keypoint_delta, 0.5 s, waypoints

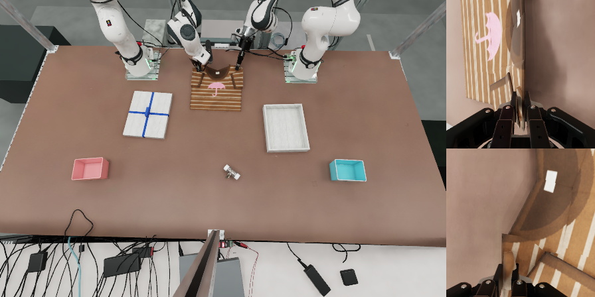R -151 980 871, 3 95 31, 16 30 -94, 14. L 88 986 864, -31 72 -62, 9 67 74, 13. Camera 1034, 0 95 31, 100 0 0

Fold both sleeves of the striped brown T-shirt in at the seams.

R499501500501504487496495513 L500499501501493493503510511
